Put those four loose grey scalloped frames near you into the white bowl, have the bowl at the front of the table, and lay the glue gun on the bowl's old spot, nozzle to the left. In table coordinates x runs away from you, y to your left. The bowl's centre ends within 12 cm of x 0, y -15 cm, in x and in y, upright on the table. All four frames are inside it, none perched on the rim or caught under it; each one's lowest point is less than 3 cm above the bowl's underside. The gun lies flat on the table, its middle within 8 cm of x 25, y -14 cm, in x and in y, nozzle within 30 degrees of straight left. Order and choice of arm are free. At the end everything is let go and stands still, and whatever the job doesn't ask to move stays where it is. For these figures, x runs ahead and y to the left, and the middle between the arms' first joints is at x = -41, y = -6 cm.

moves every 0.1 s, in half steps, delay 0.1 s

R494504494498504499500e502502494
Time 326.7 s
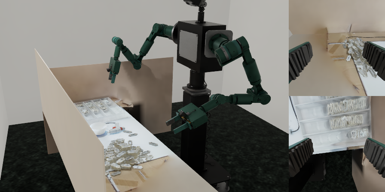C520 R438670794477597494468498595080e488646832 L534665584413537469465497594080e666644631

R481512476490514498500e505506481
R465526451482528498500e511512459
R450538431476540496500e515514440
R445554412472548494500e520514422
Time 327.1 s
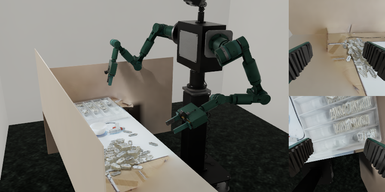C520 R432675786478597489483508598080e489648826 L534665584413537469465497594080e666644631

R444568397471552492500e524510409
R454578386474552489500e526504399
R468588370477550487500e531496390
R488590357481546487500e534490389
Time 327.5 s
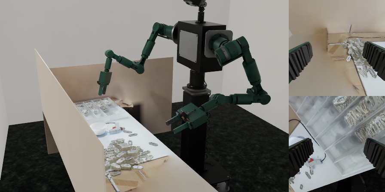C520 R421690764478595479522526594080e494649807 L534665584413537469465497594080e666644631

R508588350483540488500e537482392
R526578350486532491500e538478401
R543564352488524493500e539474410
R554548358489516494500e536470419
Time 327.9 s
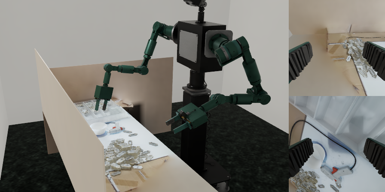C520 R423708732478594474549533580080e501645785 L534665584413537469465497594080e666644631

R552534379493510495500e530472434
R543520411494506498500e523478455
R530510447494504498500e518490475
R511504481e507498492
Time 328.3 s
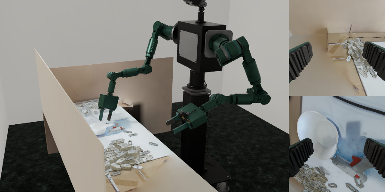C520 R433714709479593471555536575080e507640773 L534665584413537469465497594080e666644631

hold
R501502504
R501502504
R501502503
hold
R497508501500500500460
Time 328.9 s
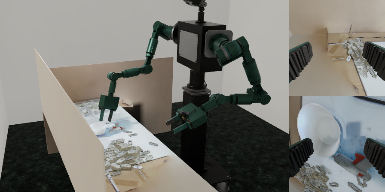C520 R434714707479593470555536575080e507639772 L534665584413537469465497594080e666644631

R494514500500500500460
R492514497500500500460
R492512497500500500468
R494510498500500500480e479500516
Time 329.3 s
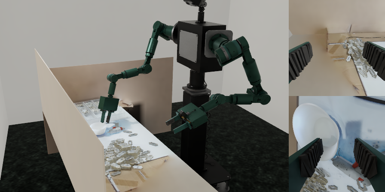C520 R433717707479593471555536575042e506639772 L534665584413537469465497594080e666644631

R496510499500500500491e481502518
R496508501
R496506499
R497506497
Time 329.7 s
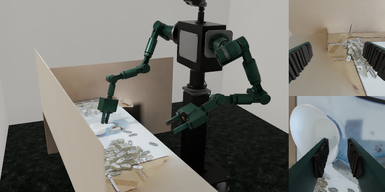C520 R432719707479593471555536575029e503639774 L534665584413537469465497594080e666644631

R498508499
R498508499
R499506497
R499504497e490502511
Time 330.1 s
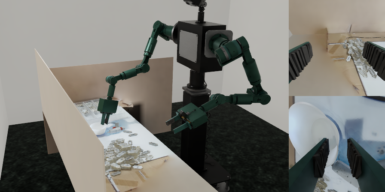C520 R432721706479593471555536575028e502638774 L534665584413537469465497594080e666644631

R498504499e486502514
R497504501
R500504500
R501504498
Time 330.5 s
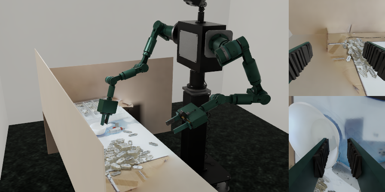C520 R431722706479593471556536575028e500638775 L534665584413537469465497594080e666644631

R499504497
R498504499
R498504499
R498504499
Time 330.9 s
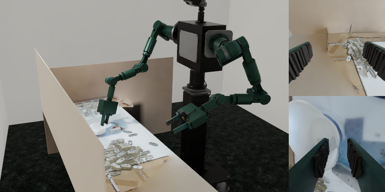C520 R431722706479593471555536575028e499637775 L534665584413537469465497594080e666644631

R498504499
R500504500
hold
Re490500509
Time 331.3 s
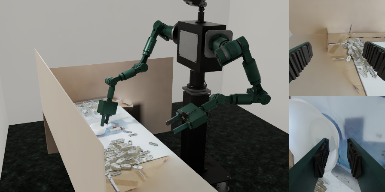C520 R431723706479593471555536575028e499637775 L534665584413537469465497594080e666644631

Re490500509
hold
hold
hold
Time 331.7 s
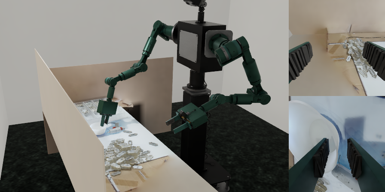C520 R431723706479593471556536575028e498637776 L534665584413537469465497594080e666644631

hold
R500502500500500500494
R500500500500500500494
R500500500500500500488
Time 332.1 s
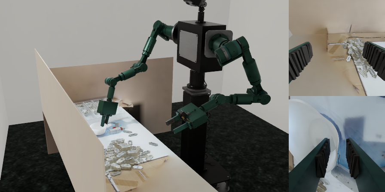C520 R431724706479593471556536575024e498637776 L534665584413537469465497594080e666644631

R500500500500502500488
R500500500500500500490
R500500500500500500492
R500500500500500500494
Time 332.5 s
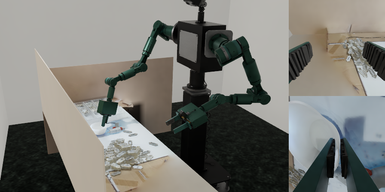C520 R431724706479593471556536575008e498637776 L534665584413537469465497594080e666644631

R501500498500500500495
R500500500500500500495
R500500500500500500495
R500488500500500500504
R500476500
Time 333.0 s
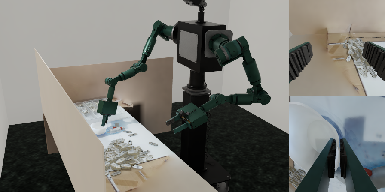C520 R431723706479593471556536575007e498637776 L534665584413537469465497594080e666644631

R500474500
R500472500
R500472500
R500474500
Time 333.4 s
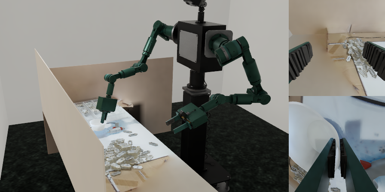C520 R430716706478593471556537575007e498638776 L534665584413537469465497594080e666644631

R501484498
R501496498
R500498500
hold
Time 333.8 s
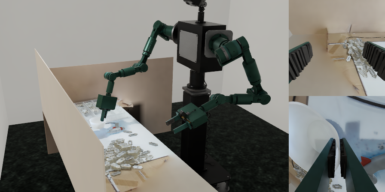C520 R430713705478593470556537575007e499638776 L534665584413537469465497594080e666644631

hold
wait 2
R502500505e502504505
R503500520501492503500e501516522
R510502538503482503500e501530545
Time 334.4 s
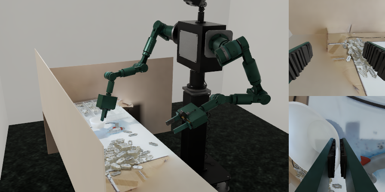C520 R430713706478593470554537575007e499639778 L534665584413537469465497594080e666644631

R524504551505474504500e502538565
R548504556505464504500e505544580
R576506559506454502500e509544593
R604508561506446500500e511542600
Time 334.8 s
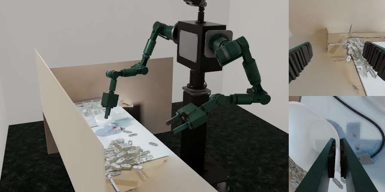C520 R438713716482593468534536587007e500647792 L534665584413537469465497594080e666644631

R627510561508442496500e513534598
R637508562506442494500e514526592
R629508561505448493500e513518581
R609506550505458493500e511512564
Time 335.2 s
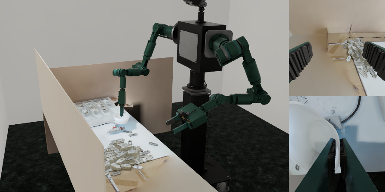C520 R465714728498595468496532595007e503654811 L534665584413537469465497594080e666644631

R567504533504476495500e506506536
R525502513501492498500e502502513
R503500503
hold
